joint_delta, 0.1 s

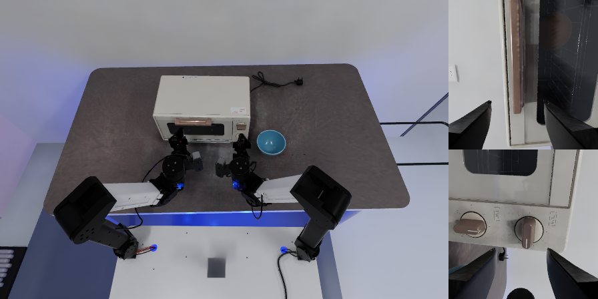R joints 51 95 35 53 51 -85, 357 -89 153, 99 -2 -13, 13 2 99, 46. L joints -43 88 29 56 -41 88, 359 125 186, 100 -2 -4, -4 1 -100, 50. Camera -128 -34 917, 50 1 -86, 1 -100 -1

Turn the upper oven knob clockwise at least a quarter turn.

R479513519497478495484 L500500500500500500501
